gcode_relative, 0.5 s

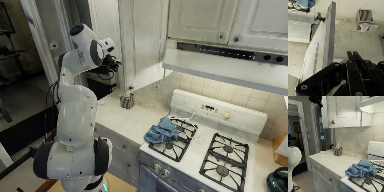R 360 47 632, 68 3 -73, -9 100 -4, 3. Camera -342 -504 980, 76 39 -52, 46 -89 0

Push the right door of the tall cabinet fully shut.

G91 G1 X-11.0 Y-50.8 Z-18.0 A0.7 B-0.2 C5.3 S0.0
